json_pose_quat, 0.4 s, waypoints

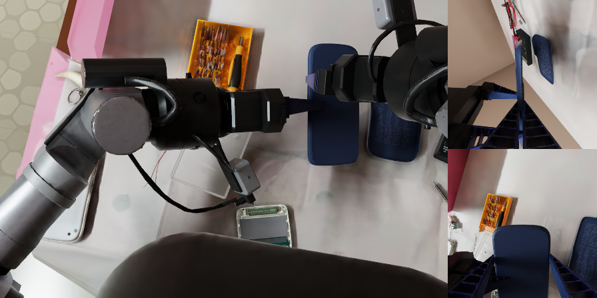R 446 -103 144, 38 44 -82, 27 -90 -35, 81. L 406 -82 135, 28 -90 -35, 26 42 -87, 7. Camera 127 1 852, 27 4 -96, 16 -99 0
{"right": {"position": [0.446, -0.103, 0.144], "rotation": [0.207, -0.948, -0.097, -0.220], "gripper": 0.081}, "left": {"position": [0.406, -0.082, 0.135], "rotation": [0.189, 0.031, 0.820, -0.539], "gripper": 0.007}}

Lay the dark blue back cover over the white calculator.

{"right": {"position": [0.445, -0.103, 0.144], "rotation": [0.208, -0.947, -0.095, -0.224], "gripper": 0.069}, "left": {"position": [0.406, -0.082, 0.136], "rotation": [0.183, 0.027, 0.821, -0.541], "gripper": 0.038}}
